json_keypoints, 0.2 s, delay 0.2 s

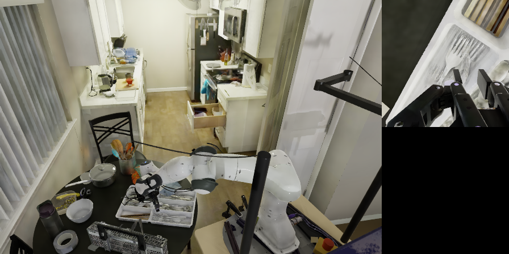R 479 452 86, -20 -7 -98, 98 3 -20, 27. Camera -521 617 1291, 80 -32 -51, -37 -93 0
{"arm": {"points": [502.9, 460.8, 203.4, 455.9, 451.5, 90.9, 502.1, 452.7, 81.4]}}

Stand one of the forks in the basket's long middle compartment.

{"arm": {"points": [500.5, 463.8, 201.2, 453.1, 453.7, 88.9, 499.7, 455.8, 79.1]}}
